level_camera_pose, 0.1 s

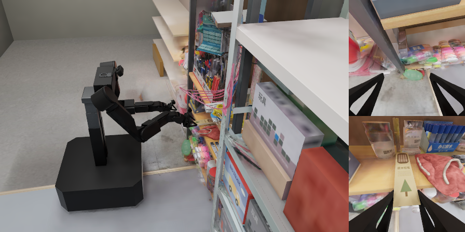R 154 1324 1845, 91 41 8, 10 -3 -99, 47. L 16 1403 2088, 83 54 16, 12 12 -99, 99. Base. Camera 1341, 0 56 83, 100 0 0
R538831711591541508510497401047 L504851772583554516512512401099 B500500500

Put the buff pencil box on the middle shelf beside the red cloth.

R539832711591541508510497401005
